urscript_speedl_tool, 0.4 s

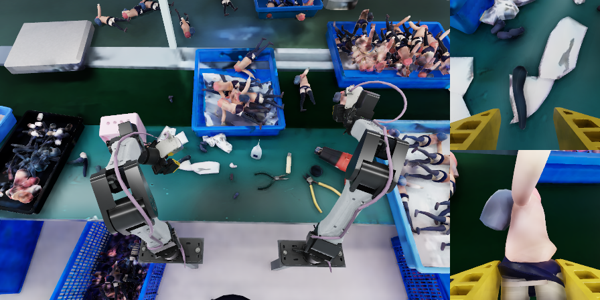R 475 809 613, 19 62 76, 98 -15 -12, 46. L -189 817 399, 55 78 29, 48 -2 -88, 45. Camera 890, 0 88 47, 100 1 0

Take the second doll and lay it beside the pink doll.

speedl(in_tool([-0.065, -0.050, 0.109, 0.07, -0.01, -0.02]), a=5) # right
rq_move(251) # right
speedl(in_tool([-0.002, -0.002, -0.002, 0.00, 0.00, -0.02]), a=5) # left
rq_move(131) # left
